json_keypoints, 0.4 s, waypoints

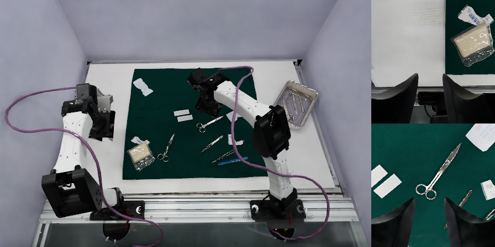R 385 -54 100, 38 -16 -91, -46 -89 -3, 44. L 242 346 152, 28 0 -96, 0 -100 0, 38. Camera -161 42 963, 49 0 -87, -1 -100 0
{"right": {"points": [339.2, -34.9, 209.4, 399.3, -25.8, 101.0, 369.8, -83.1, 99.1]}, "left": {"points": [208.1, 345.9, 267.3, 242.1, 317.1, 152.2, 242.0, 374.9, 152.3]}}

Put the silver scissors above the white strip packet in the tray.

{"right": {"points": [362.1, -23.6, 174.0, 412.3, -50.5, 63.5, 355.9, -83.3, 65.1]}, "left": {"points": [208.1, 345.7, 267.4, 241.9, 316.7, 152.2, 241.8, 375.0, 152.2]}}
